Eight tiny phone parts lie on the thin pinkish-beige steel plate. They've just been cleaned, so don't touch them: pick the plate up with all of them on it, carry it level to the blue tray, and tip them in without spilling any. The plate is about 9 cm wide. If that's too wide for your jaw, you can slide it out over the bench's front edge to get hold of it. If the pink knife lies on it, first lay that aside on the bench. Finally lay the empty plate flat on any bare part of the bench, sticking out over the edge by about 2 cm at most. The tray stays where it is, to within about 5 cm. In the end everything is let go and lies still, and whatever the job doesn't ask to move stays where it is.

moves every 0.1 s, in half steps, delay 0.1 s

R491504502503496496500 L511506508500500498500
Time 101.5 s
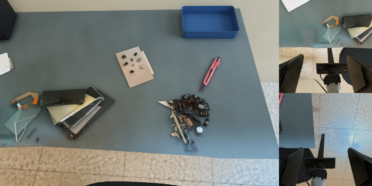C563 R612590325501585552600500498087 L393592330501590544600501495087

R485508503503494492500 L522514514501498496500
R470516507508488487500 L544526528499498492490
R460512507516484481500 L560534540500496490490
R460504507522486480500 L563534544502494488494
R461498511527488476500 L562538550502492488491
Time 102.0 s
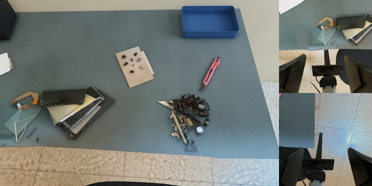C563 R606596326500586551600495508087 L400596333506590543600497494077

R465500516529490477500 L562540552502490488491
R460504517527488476500 L567540557503490486495
R479496516524496482500 L547528543502490490500
R476494518526496482495 L547526543502490490492
R468496517526494480495 L552528546504490489492
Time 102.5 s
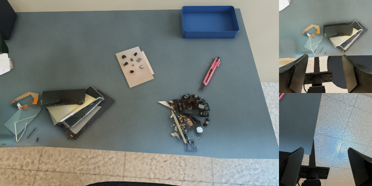C563 R596600327503580560596480521086 L412604341511590543599489497066

R457502512526492478500 L566538549502492488495
R469494513523496486500 L552532540502494490500
R473492513527498487500 L551532542502492490492
R467494512529496485500 L554532547502492488491
R452500507530492481500 L568538551501494486494
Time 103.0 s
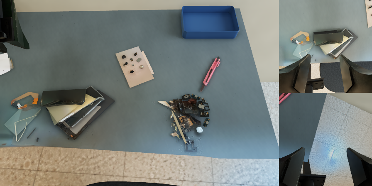C563 R587605328505575566590469529083 L422610347515589543599483499056

R466492510525496486500 L554532540500494490500
R467490512527500487500 L556532539500494488492
R461492511529498487500 L559532542502494488492
R446504506528494483500 L572540548503494486495
R462498507525496488500 L556534537500494488500
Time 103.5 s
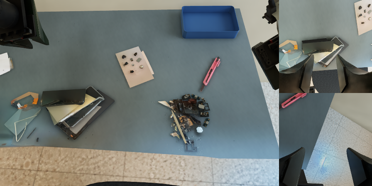C563 R575609327504568574582456536083 L432616355519588544598478501045

R462498509525500488500 L556534539500494488492
R454504508525498486500 L561532542501494486492
R436512502528494481500 L576538549501496484495
R455508504523496486500 L564528538501498486500
R457504502525498486494 L565520543505496485491
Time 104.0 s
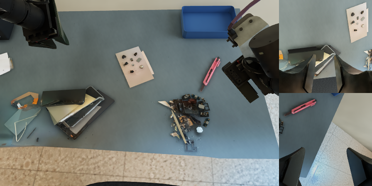C563 R563613325501559580573444540083 L442626361523588542596473504037

R451502501527498487494 L568512549507496483491
R436508494528494483500 L583518556506496481495
R452508497521496486500 L569512545505498483500
R458504496523498486500 L569512543503498482492
R452502493525496486500 L573510546506498481492
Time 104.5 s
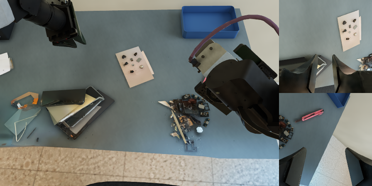C563 R550618323498551586564434540077 L452633368526587542595468507027

R439510487528492483500 L586518554506498479495
R454510487523494484500 L574516540503500482500
R455506488523496484500 L574516540502500480491
R452502485525496484500 L575512544504498480491
R439508479528492481500 L586516553504498478495
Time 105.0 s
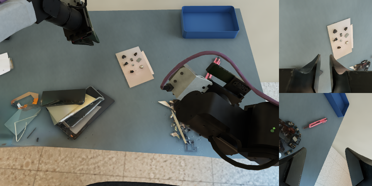C563 R538623319495542591554425538077 L463639377530584544592462510012

R452502483523494484500 L574514538503500482500
R454500483525496486495 L575518536501500482495
R451498479527496487495 L574518538502500480495
R440506473528492483500 L584520550504500478500
R451500477523494486500 L569518535501502482500
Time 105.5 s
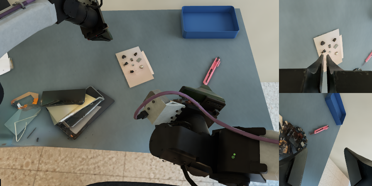C563 R527628314490534593543417535073 L473645383535582545589456511006

R451494477524496490500 L566520530501502484500
R448490474526496491500 L563520532501502484500
R434498463527492487500 L570522541503500484500
R449494470522494490500 L558520527501502486500
R451494469524494490500 L551526522500502488494
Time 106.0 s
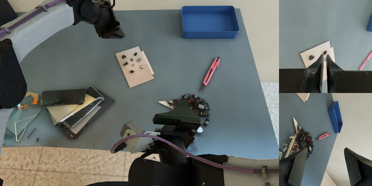C563 R516634307483527595531410531073 L482651391538580546587451512006

R449492466526496491500 L547528523500502490494
R437502458527494489500 L549530533502504490500
R451498467522496490500 L543524522499504492500
R454496463522496492495 L530518503497504493500
R454494461522496490495 L520508490495504495500
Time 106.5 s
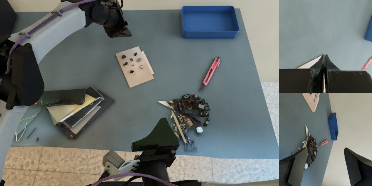C563 R506639299476519595521405524072 L487657397540578548585449512000

R449502456522494490500 L518500489495504495500
R447510447523492486500 L520500490495504495500
R445512443525492486500 L518500489497504495500
R457502457520496491500 L516504489497504495500
R457502455520496491500 L512508490
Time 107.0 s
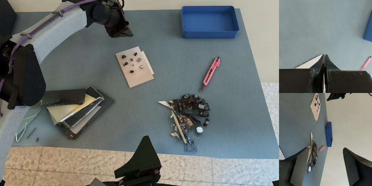C563 R496645290468511594510402515068 L489656397542578547584448511000

R456500451520496491500 L505508495
R453514445520494490500 L500510498
R456528441521492488500 L498510500
R468538455516496489500 L496508501
R477540471513500494500 L496506501
